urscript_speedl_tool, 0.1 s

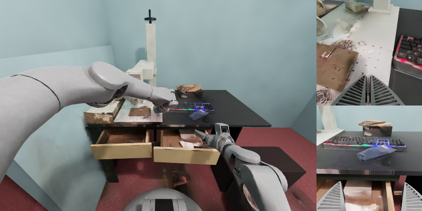R 297 501 544, 0 41 91, 100 0 0, 119. L -12 488 749, -20 69 69, 96 0 28, 7. Base. Camera 510, 0 50 87, 100 0 0

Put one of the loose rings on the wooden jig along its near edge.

speedl(in_tool([0.000, 0.000, 0.000, 0.00, 0.00, 0.00]), a=5) # right
rq_move(3) # right
speedl(in_tool([-0.013, 0.008, 0.000, -0.02, 0.04, 0.03]), a=5) # left
rq_move(240) # left
set_base([0.000, 0.000, 0.00])
